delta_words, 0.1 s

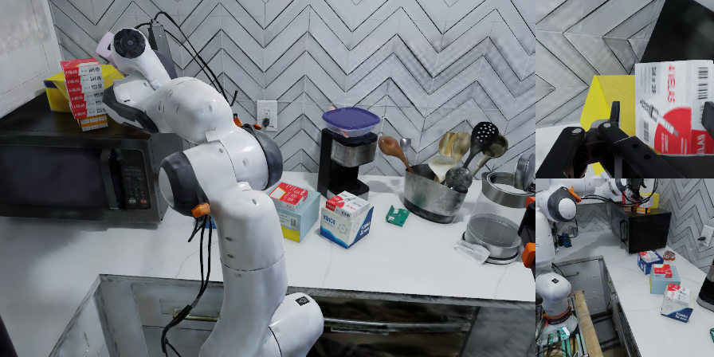R -392 365 1208, -26 46 85, 25 88 -40, 73. Camera 835, 0 51 86, 100 -1 0

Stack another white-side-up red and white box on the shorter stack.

R right 9 up 5 near 16 tipaway 0 open 2
